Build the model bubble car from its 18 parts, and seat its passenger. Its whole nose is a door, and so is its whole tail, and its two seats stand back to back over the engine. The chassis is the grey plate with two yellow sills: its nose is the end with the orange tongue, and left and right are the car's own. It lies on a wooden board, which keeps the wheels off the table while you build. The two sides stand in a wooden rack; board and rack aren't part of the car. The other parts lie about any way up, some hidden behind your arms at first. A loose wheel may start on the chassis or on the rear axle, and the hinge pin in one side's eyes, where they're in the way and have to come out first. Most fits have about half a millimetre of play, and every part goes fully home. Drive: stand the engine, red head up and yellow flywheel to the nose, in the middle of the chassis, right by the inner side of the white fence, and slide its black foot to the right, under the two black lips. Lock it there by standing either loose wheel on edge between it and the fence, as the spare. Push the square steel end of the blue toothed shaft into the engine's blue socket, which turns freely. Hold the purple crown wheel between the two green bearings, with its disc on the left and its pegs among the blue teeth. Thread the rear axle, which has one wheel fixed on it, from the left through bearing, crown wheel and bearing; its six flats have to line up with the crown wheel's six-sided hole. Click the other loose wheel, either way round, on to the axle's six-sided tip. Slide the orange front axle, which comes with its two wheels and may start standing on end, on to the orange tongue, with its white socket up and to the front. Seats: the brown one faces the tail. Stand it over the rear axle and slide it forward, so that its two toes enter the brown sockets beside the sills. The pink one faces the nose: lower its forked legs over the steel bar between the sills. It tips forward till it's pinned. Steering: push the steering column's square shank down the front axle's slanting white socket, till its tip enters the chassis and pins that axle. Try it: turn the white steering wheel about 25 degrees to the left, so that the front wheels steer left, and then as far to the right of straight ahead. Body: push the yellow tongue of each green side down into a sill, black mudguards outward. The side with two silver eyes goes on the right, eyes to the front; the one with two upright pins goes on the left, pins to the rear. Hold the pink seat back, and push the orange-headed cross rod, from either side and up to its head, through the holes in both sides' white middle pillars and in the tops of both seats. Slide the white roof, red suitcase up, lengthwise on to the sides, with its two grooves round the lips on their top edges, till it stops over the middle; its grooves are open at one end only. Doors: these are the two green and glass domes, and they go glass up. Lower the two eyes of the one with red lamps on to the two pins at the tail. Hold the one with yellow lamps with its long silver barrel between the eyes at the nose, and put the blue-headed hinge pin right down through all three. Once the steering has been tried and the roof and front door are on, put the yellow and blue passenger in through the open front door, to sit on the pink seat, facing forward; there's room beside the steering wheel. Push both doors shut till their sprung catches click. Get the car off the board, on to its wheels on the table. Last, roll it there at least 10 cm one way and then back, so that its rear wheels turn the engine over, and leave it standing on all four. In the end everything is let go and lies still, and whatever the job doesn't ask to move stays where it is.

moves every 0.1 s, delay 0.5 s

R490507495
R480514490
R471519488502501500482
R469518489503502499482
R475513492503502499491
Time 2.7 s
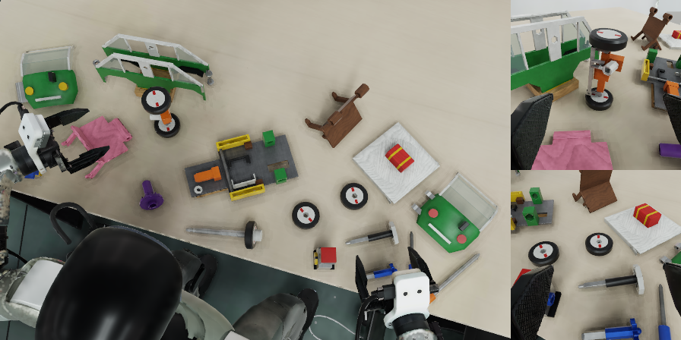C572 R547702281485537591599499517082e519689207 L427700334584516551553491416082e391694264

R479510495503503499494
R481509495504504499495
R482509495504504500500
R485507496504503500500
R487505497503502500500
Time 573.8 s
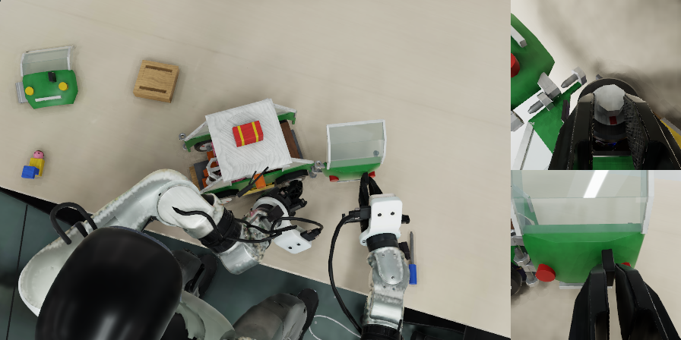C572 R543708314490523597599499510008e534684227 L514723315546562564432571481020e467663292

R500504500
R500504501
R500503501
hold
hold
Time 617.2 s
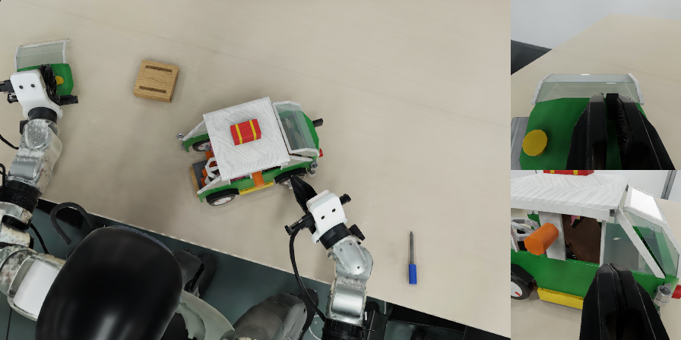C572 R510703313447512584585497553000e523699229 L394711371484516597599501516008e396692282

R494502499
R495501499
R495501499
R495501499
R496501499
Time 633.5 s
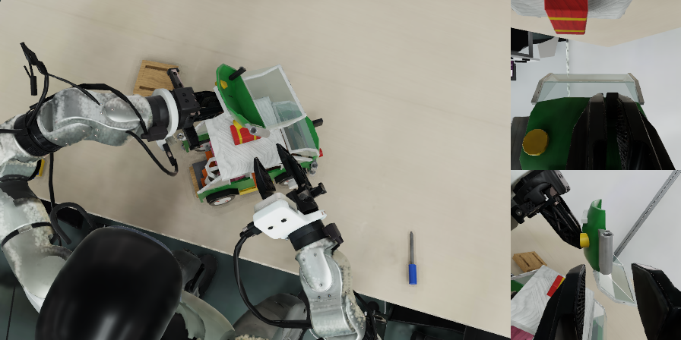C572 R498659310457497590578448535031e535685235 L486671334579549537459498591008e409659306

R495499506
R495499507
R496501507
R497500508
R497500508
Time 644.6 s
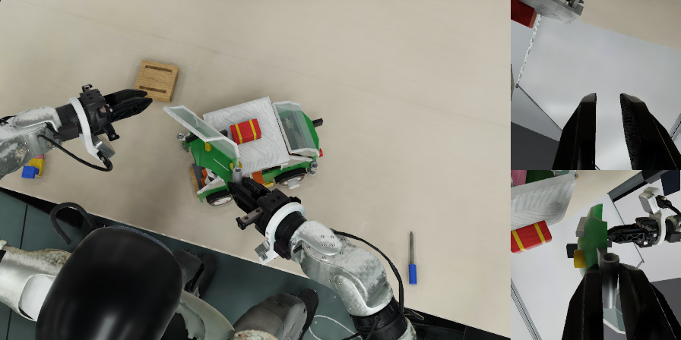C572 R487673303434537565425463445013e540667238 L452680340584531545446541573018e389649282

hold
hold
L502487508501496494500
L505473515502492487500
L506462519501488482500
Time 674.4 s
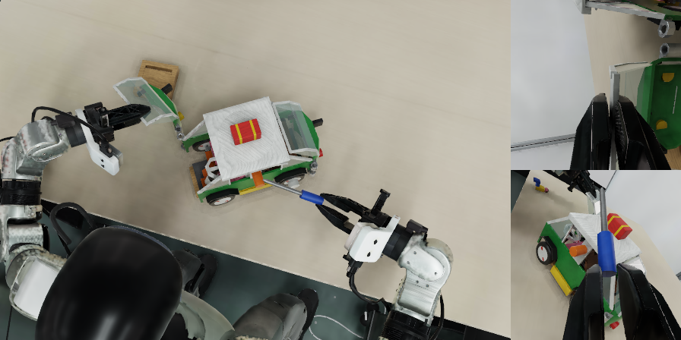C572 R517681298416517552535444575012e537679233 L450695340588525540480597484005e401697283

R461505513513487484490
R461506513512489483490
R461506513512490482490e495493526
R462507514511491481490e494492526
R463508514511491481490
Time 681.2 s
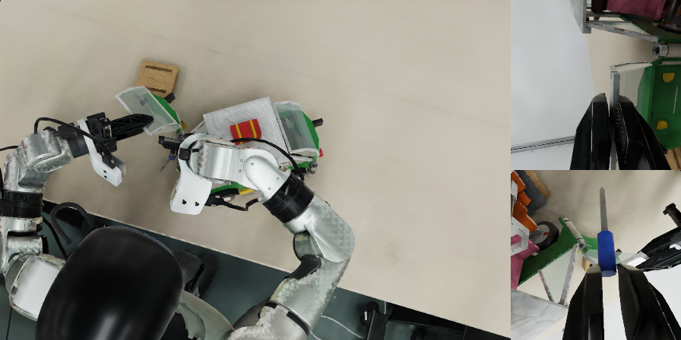C572 R463690322457581539412452502013e518666280 L451695336588525540480597484005e400699279

R502498513506492482490
R504501514506493481490
R504506514505494481490e475483502
R504508513505495481490
R506509510503498486490
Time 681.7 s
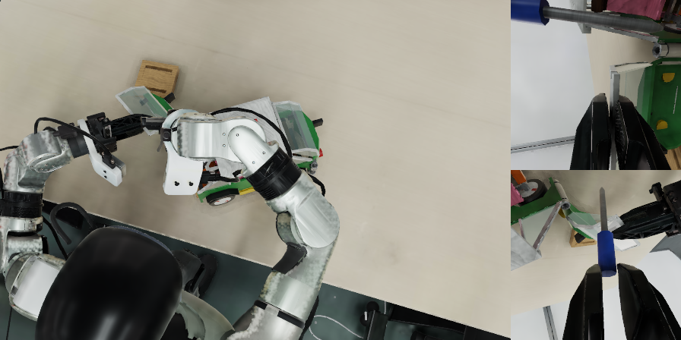C572 R461678327464583542407466487013e511654283 L451695336588525540480597484005e400699279

R506510507501500492490
R506509506500500496490
R504509505500500496490
R504509505501500496490
R503509505501500497490
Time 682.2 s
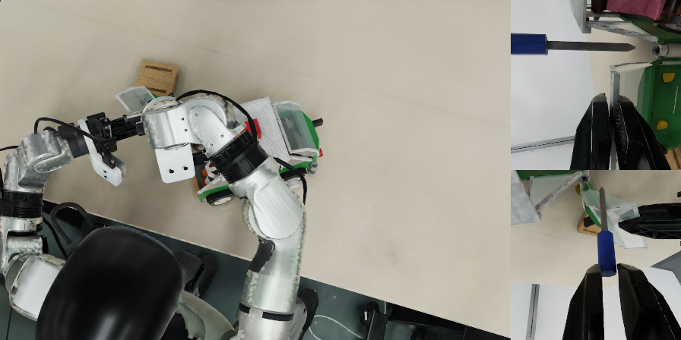C572 R459678332481586547404493474013e500647285 L451695336588525540480597484005e400699279

R503507504
R503506502
R504504502
R504503502
R504503501
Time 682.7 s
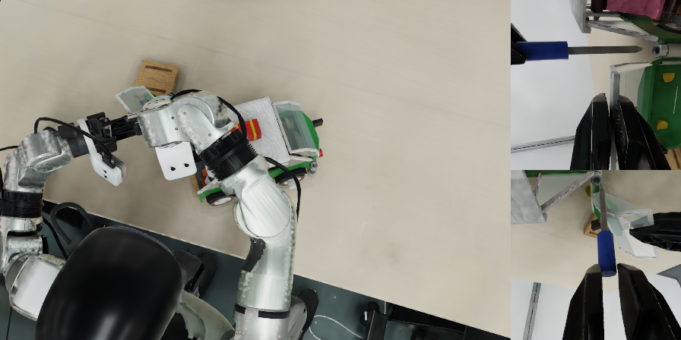C572 R460681334486586548404500472013e497647285 L451695336588525540480597484005e400699279

R504503501
R503502500
R502501501
hold
hold
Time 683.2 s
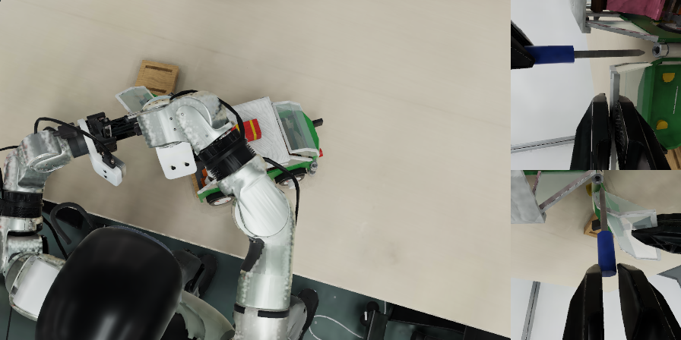C572 R459682334486586548404500472013e496647285 L451695336588525540480597484005e400699279

hold
R500503500
R500505500
R500507500
R500506500
R500506500
R500506501
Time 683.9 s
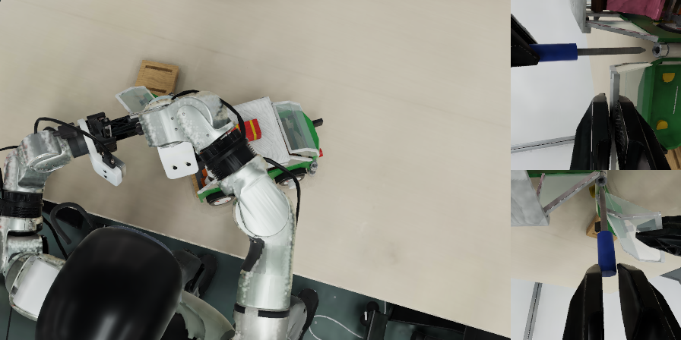C572 R460683335487587548404501473013e497648285 L451695336588525540480597484005e400699279

R500506501
R500506501
R500507500
R500507500
R500506500
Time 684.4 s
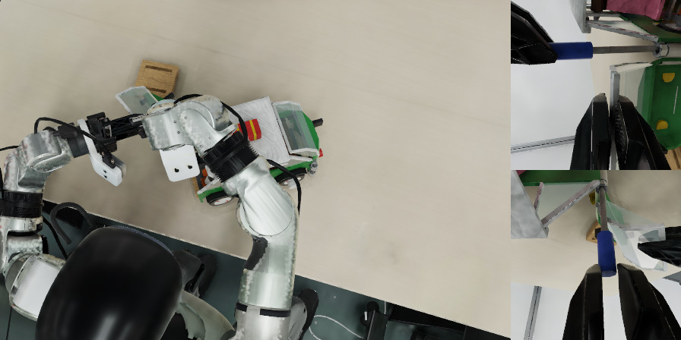C572 R460686334487587548404501473013e498650286 L451695336588525540480597484005e400699279

R500506500
R500504500
hold
hold
hold
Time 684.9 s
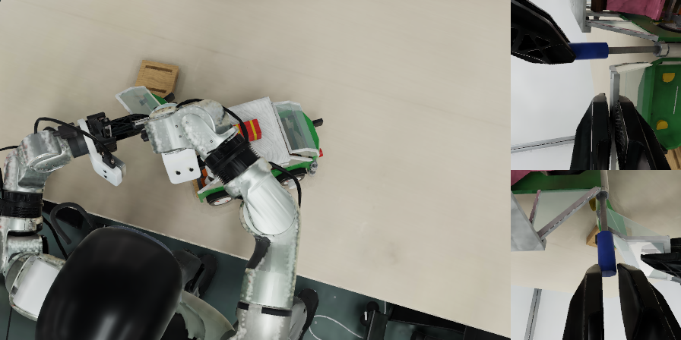C572 R460689335487587548404500473013e499652286 L451695336588525540480597484005e400699279

R500504500
R500509500
R500511500
R500511500
R500511500
R500512501
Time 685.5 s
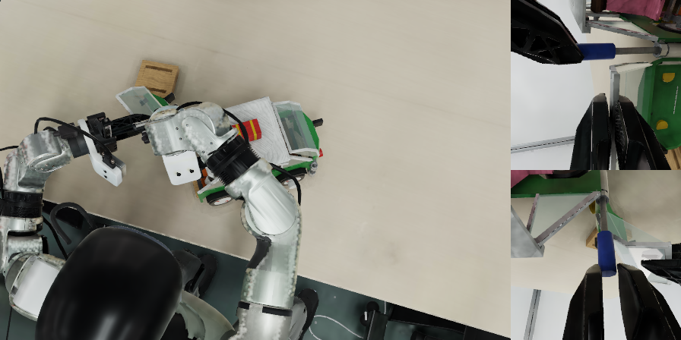C572 R460691335487587548404500473013e499653286 L451695336588525540480597484005e400699279

R500511500
R500509500
R500508500
R500508500
R501509500
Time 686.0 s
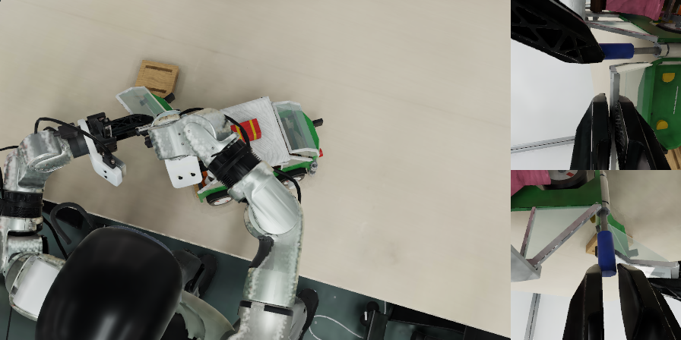C572 R460695335486587548404500473013e500656286 L451695336588525540480597484005e400699279

R501509499
R501510499
R501509499
R500507500
R501506500
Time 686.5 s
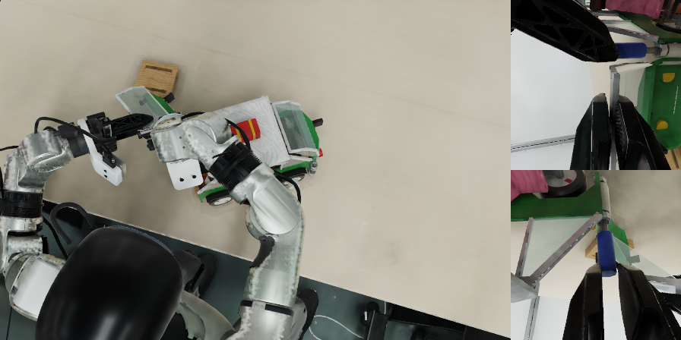C572 R460698335486586548404499473013e501658286 L451696336588525540480597484005e400699279

R501506499
R500506499
R500506499
R500506499
R500506499
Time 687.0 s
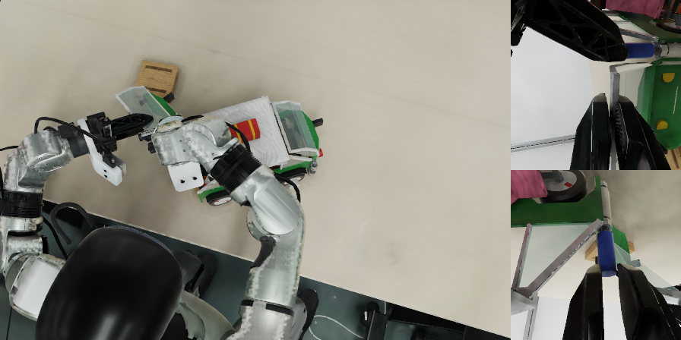C572 R460700335486586549404500472013e501659286 L451696336588525540480597483005e400699279

R500506499
R500506499
R500506499
R500506499
R500506499
R500506499
R500506499499505499490 L500499499500501499496
R500506499499509499490
R501506498499512499490 L500499499501501498496
R501506498499512500490
R501505498499511500490 L500499499
R501505499498510500490 L500499500501500498496
R500505499498502500490
R501505499498494500490
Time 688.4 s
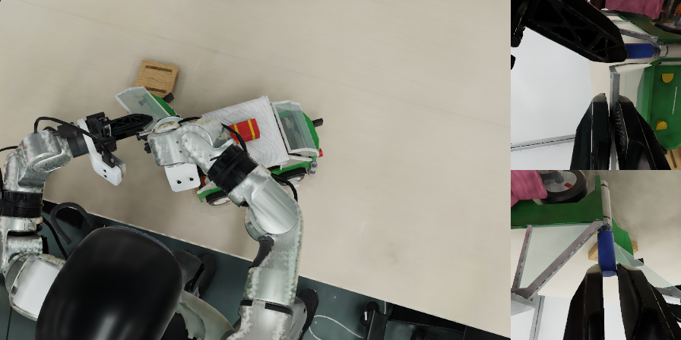C572 R460700335490586550403501478012e500660287 L451696336588525540480597483005e400699279

R500504498498487500490
R500504498498483500490
R500504498498484499490
R500505498499485499490
R501505498499495499490
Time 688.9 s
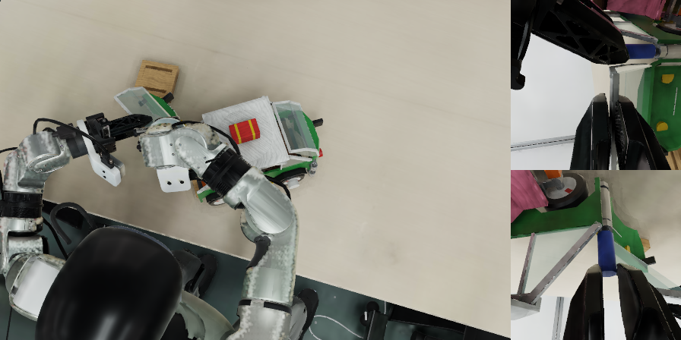C572 R460701335495586551401501488012e499661287 L451696336589523540482597484005e400699279

R501504498499505499490
R501504499499507499490
R500503499499504499490
R500503498
R501503498
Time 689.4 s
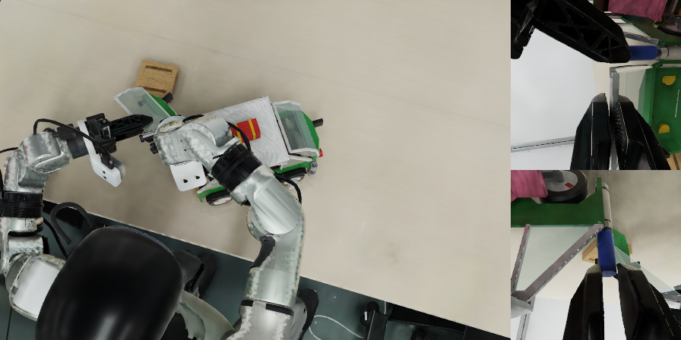C572 R460701335484586548405500468012e501659286 L451695335589522539482597484005e400699279

R500503498
R501503499
R501503499
R500503499
R500503499
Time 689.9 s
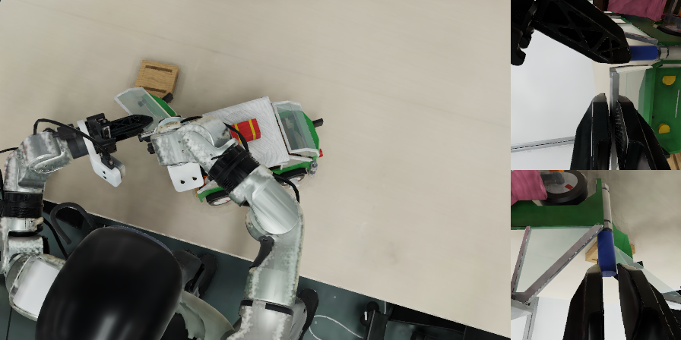C572 R460701335487586549404501472012e501659287 L451696335589523539482597484005e400699279

R500503498
R500503498
R500502498
R501502499
R501502499
R500502499
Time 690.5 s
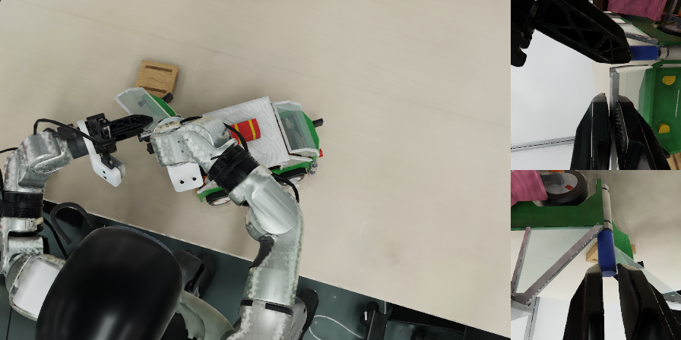C572 R460701335487586549404501473012e501660287 L451696335589523539482597484005e400699279

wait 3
R500500500500500500514
R500500500500500500507
hold
R497496501 L500503499
R497496501 L500503499
R498496502 L500503499
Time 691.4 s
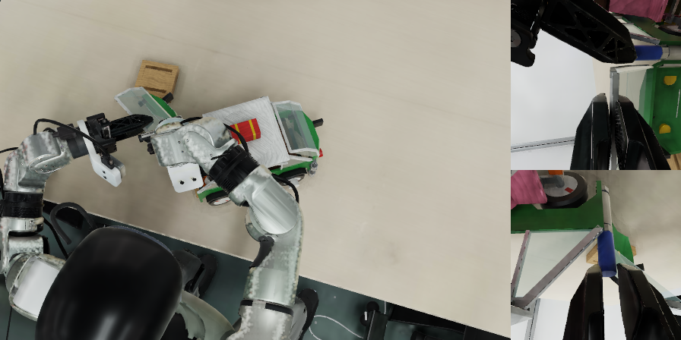C572 R460702335488587549404501473013e501660287 L451695335589522539483597485005e400699279

R498497501 L500503499
R499498501 L500503500
L500502500
L500502500
L500502500
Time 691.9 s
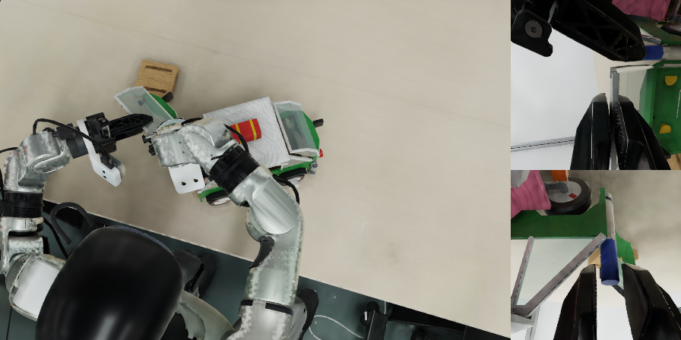C572 R461703334489587548404502473019e501660287 L451695335589521539483597485005e400699279

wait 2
R501493496
R502487492
R501482489
R501482488
R501482488
R501483487
R500489491
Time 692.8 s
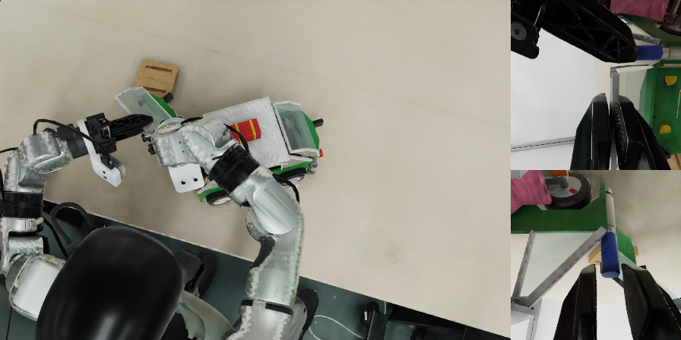C572 R461701334489587549404502474019e501660286 L451695335589522539483597485005e400699279

R499495495
R499499498
hold
hold
hold
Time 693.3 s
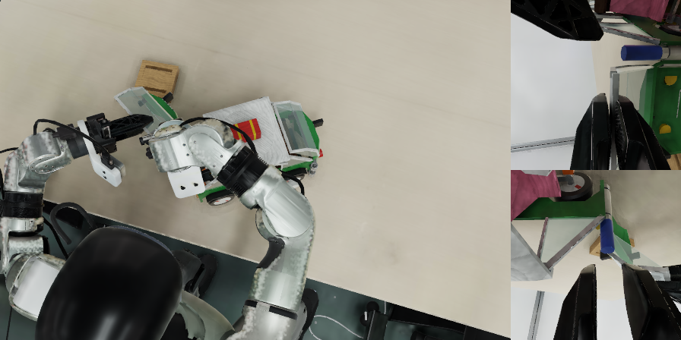C572 R462693330489586549404502474019e504657286 L451695335589522539483597485005e400699279

L499500500500500500514
L499500500500500500507
hold
L500498501
L500498501
hold
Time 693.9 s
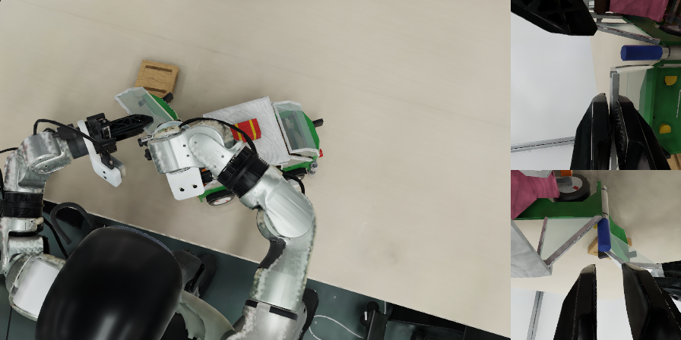C572 R462692329488587548404502473019e505656286 L451695335589522539482597485006e400699279

hold
hold
hold
hold
hold
